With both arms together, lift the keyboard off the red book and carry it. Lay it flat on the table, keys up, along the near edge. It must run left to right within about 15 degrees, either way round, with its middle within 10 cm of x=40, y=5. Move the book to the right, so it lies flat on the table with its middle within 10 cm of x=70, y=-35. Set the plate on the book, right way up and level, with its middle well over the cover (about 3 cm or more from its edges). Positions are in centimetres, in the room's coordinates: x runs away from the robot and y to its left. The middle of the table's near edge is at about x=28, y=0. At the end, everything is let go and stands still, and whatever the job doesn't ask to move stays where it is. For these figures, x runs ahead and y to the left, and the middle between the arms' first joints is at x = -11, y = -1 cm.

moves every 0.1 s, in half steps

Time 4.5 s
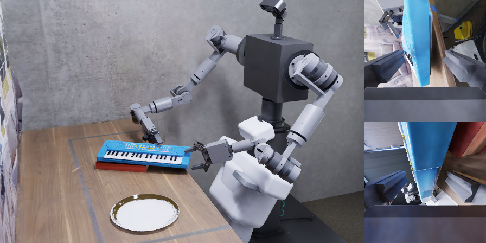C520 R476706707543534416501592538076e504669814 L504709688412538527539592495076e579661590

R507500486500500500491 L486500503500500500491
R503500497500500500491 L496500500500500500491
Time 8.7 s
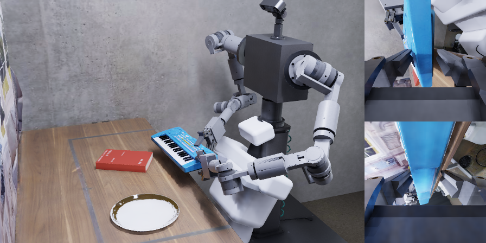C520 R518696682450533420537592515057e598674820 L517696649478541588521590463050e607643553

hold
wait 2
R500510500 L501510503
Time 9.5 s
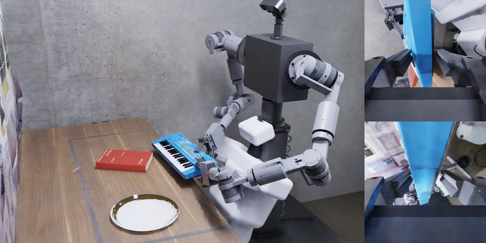C520 R518705682450534420537592515057e593677821 L517705649478542588522590463050e606647556

R461538486 L462538488
R444516479 L444518484500502506490
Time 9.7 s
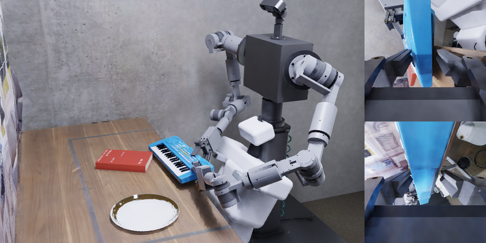C520 R513708680450534420537592516057e587679820 L512709647478541588521590463050e601648559

R436502477 L435504480
R432498475 L435498478
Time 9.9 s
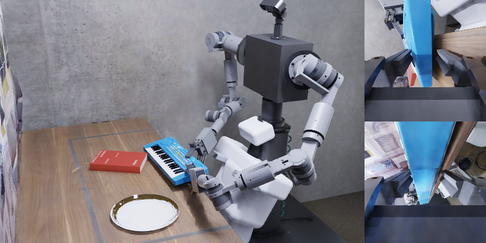C520 R506708678450534420537592516057e581681818 L505709645478541588521591463050e595648562

R434498476 L437498479
R449500481e430514487 L450500486
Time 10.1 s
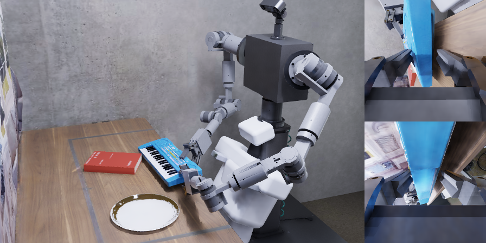C520 R500708675450533420537592516057e574682816 L499709642478541588521591463050e589648565

R464502487e443512494 L465502491
R477506492 L481508495
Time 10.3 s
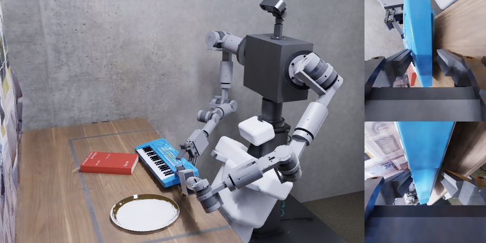C520 R497709674450533420537592515057e569683816 L496710641478541588521591463050e586648567

R489510496 L490510498
R496508499 L497506501
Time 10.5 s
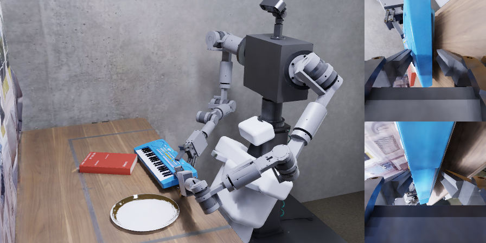C520 R496710674450533420537592515057e568684815 L495711641478541588520591463050e584648568

hold
hold
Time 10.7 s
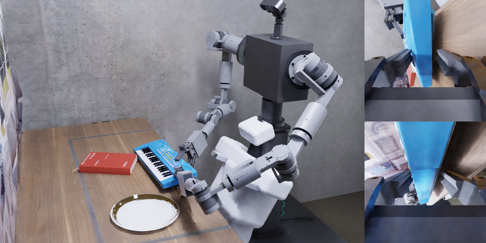C520 R496710674450533420537592515057e568684815 L495711641478541588521591463050e584648568

hold
R498496499501500503514
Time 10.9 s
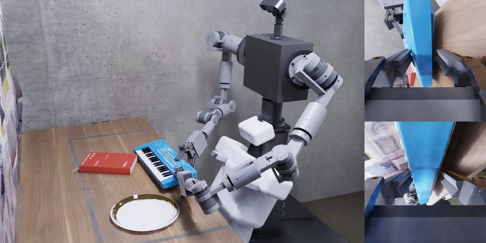C520 R496710674450533420536592516058e568684815 L495711641478541588520591463050e584648568

R496492499501500503513
R502492505502500501510
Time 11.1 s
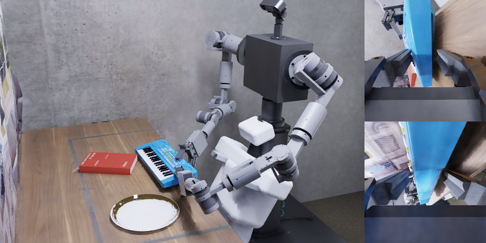C520 R497709674450534420536592516068e568684815 L495710642478541589519591463050e584648568

R508494514e491504520
R514498524e495506532 L499498502499502502514
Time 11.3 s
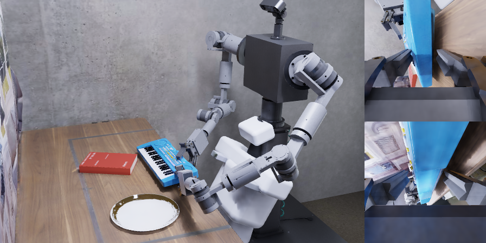C520 R498708675450534420536592516069e568684817 L496710643479540589518591463051e584648569

R516500531 L499494504500500500513
R522494540 L500494494499500497511
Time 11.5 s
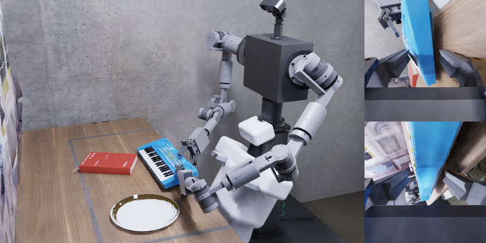C520 R499707679450533420535592516069e569684821 L496710643479541589517591462060e584648568

R527492548 L503496486
R525488543 L505496476
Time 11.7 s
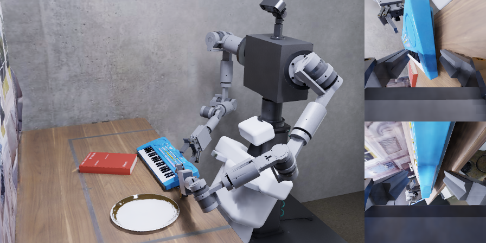C520 R502705683450533420535592516069e571684825 L496710641480542589517591461061e584647568

R523486536 L507498469
R512492519 L508494460
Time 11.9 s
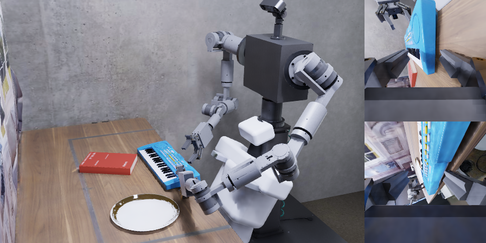C520 R504703686450532420535593515069e573684828 L497709637480542589517591461061e584646567

R504502508e487504512 L508490454
Re479504510 L507484458
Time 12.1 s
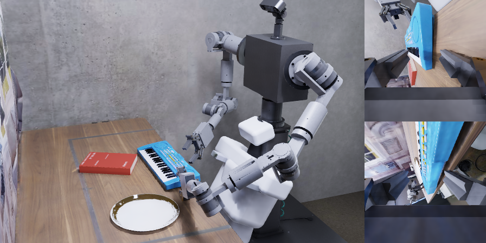C520 R505704687450533420535592515069e572684829 L498708633480542589517591461061e585645565

L507482464
L505488481
